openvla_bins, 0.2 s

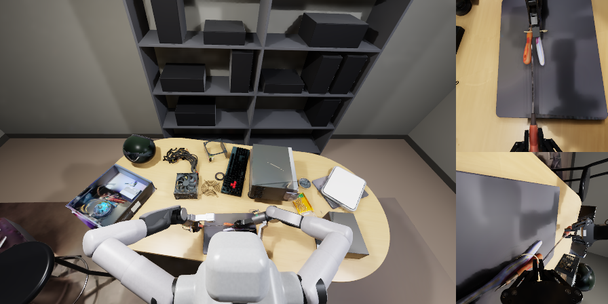R 33 442 1115, -84 39 39, -55 -55 -63, 1. L -167 439 1113, 29 51 81, 5 84 -54, 16. Camera 1172, 3 -67 -74

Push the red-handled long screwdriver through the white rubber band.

128 128 128 128 128 128 0 140 132 133 127 125 130 0
